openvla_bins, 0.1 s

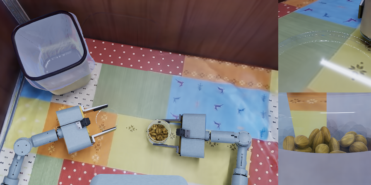R 72 153 1149, -96 -3 27, 10 -95 28, 84. L -114 94 1130, 91 -27 31, 36 89 -27, 85. Camera 1206, 0 -28 -96

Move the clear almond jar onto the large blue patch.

128 127 124 128 128 128 226 128 128 128 128 128 128 230
